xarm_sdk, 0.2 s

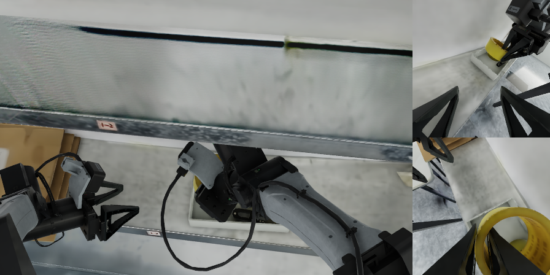R 360 91 89, 22 53 -82, 90 -43 -4, 19. L 336 241 90, 50 -78 -39, -72 -62 33, 72. Camera -5 10 899, 52 9 -85, 10 -99 -5
right.set_servo_cartesian([360.2, 91.3, 89.2, -176.9, -35.0, 62.7])
right.set_gripper_position(167)
left.set_servo_cartesian([336.3, 240.8, 89.9, 139.9, -59.6, -13.2])
left.set_gripper_position(620)

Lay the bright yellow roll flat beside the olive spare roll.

right.set_servo_cartesian([360.4, 91.6, 81.5, -175.5, -32.8, 61.9])
right.set_gripper_position(0)
left.set_servo_cartesian([336.4, 240.8, 90.0, 139.9, -59.6, -13.2])
left.set_gripper_position(626)
